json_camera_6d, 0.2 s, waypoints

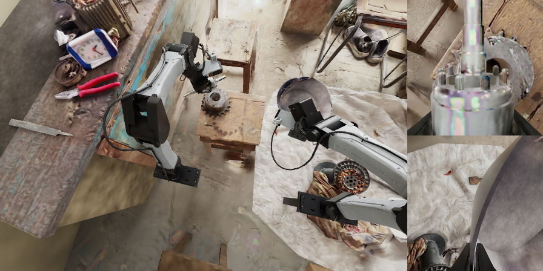R 384 -49 714, 27 -18 94, 32 -91 -27, 5. L 13 -218 752, 46 15 88, 38 86 -34, 54. Camera 797, -11 -30 -95
{"right": {"position": [0.384, -0.049, 0.714], "rotation": [-0.906, -0.377, 0.191, 0.321, -0.908, -0.269], "gripper": 0.005}, "left": {"position": [0.013, -0.218, 0.752], "rotation": [0.806, -0.485, -0.339, 0.377, 0.862, -0.339], "gripper": 0.054}}

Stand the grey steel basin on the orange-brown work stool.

{"right": {"position": [0.349, -0.051, 0.676], "rotation": [-0.925, -0.307, 0.225, 0.262, -0.942, -0.211], "gripper": 0.000}, "left": {"position": [0.013, -0.217, 0.753], "rotation": [0.810, -0.486, -0.329, 0.380, 0.861, -0.338], "gripper": 0.013}}
